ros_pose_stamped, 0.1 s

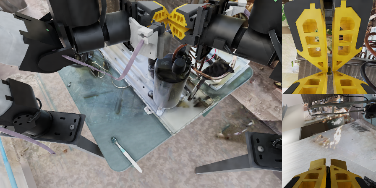R 215 -8 472, 55 81 -20, -32 -2 -95, 3. L 220 16 470, 55 -81 -19, -32 1 -95, 5. Camera -89 7 722, 44 12 -89, 13 -99 -7
right_pose: {position: {x: 0.2147, y: -0.0083, z: 0.4720}, orientation: {x: -0.706, y: 0.321, z: -0.106, w: 0.623}}
right_gripper: {position: 0.0034}
left_pose: {position: {x: 0.2202, y: 0.0160, z: 0.4701}, orientation: {x: -0.321, y: 0.702, z: -0.626, w: 0.106}}
left_gripper: {position: 0.0054}

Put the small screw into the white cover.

right_pose: {position: {x: 0.2138, y: -0.0086, z: 0.4710}, orientation: {x: -0.705, y: 0.321, z: -0.107, w: 0.623}}
right_gripper: {position: 0.0007}
left_gripper: {position: 0.0186}
